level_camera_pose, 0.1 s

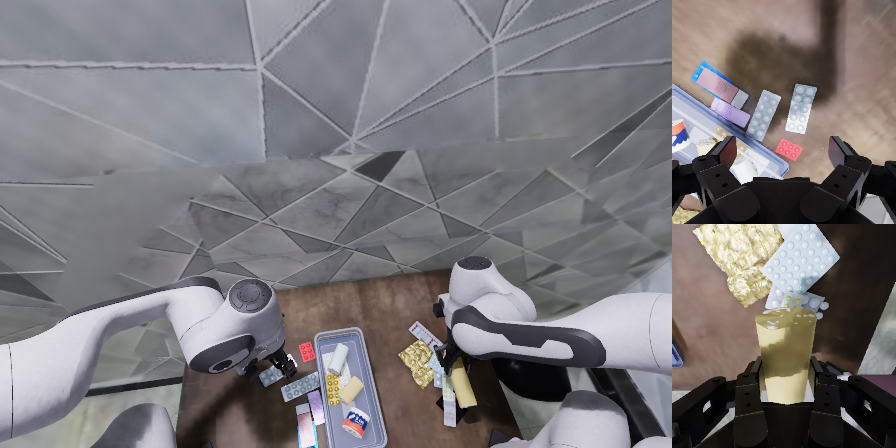R 326 924 281, 7 92 -38, 99 -1 16, 39. L -137 859 279, 0 100 0, -74 0 67, 85. Camera 1067, 1 77 63, 100 -1 0
R581731320507592462599499516039 L466715320500600500426500567085

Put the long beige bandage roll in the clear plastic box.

R581731320507592462599499516000 L466714320500600500426500567085
